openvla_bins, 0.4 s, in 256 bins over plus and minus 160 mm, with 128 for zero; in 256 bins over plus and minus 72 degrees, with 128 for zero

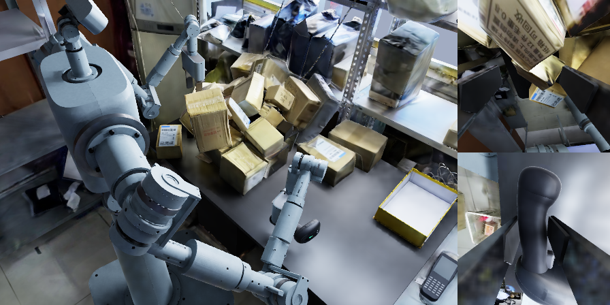R 193 250 1217, 0 74 68, 63 -52 57, 37. L -152 -274 1564, -2 74 68, 49 60 -64, 88. Camera 1089, 0 -73 -68

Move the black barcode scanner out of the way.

69 102 175 128 106 109 69 128 128 128 128 128 128 254
